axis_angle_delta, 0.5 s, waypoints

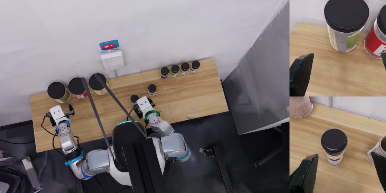R 236 -63 134, 74 26 -62, 34 -94 1, 61. L 281 308 154, 81 16 -57, 19 -98 0, 79. Camera -51 -25 1507, 22 -5 -97, -21 -98 0

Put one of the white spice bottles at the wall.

right position: 2.5 2.4 -2.8; rotation: 0.09 0.06 0.99 7.3; gripper: 6.1
left position: 0.0 0.0 0.0; rotation: 0.35 0.80 0.49 0.1; gripper: 8.0
